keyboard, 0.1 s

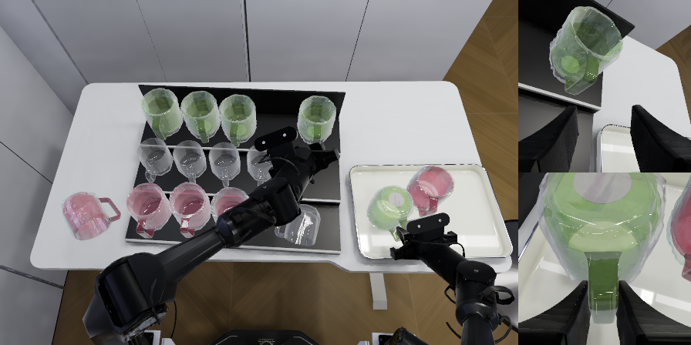R 321 799 259, -18 71 68, 97 0 26, 18. L 95 647 391, 35 54 76, 84 -54 0, 38. Camera 881, -2 89 46, 100 2 0

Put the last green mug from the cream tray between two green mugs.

R> r5 x18 L> a5 r11 s8 k1 l3
